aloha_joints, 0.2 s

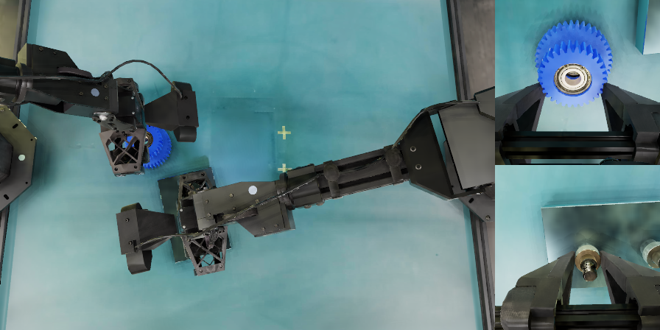R joints 12 39 -21 1 62 -1, -118 74 55, -4 16 -99, 98 21 -1, 24. L joints 7 -1 41 1 49 -1, 36 188 54, 1 1 -100, -99 -13 -1, 54. Camera -173 11 805, 22 -3 -98, 1 -100 3
[0.121, -0.012, 0.719, 0.014, 0.857, -0.018, 0.85, 0.203, 0.686, -0.371, 0.010, 1.078, -0.013, 0.38]

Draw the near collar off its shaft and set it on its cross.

[0.119, -0.001, 0.719, 0.016, 0.845, -0.021, 0.22, 0.204, 0.687, -0.397, 0.008, 1.104, -0.005, 0.00]
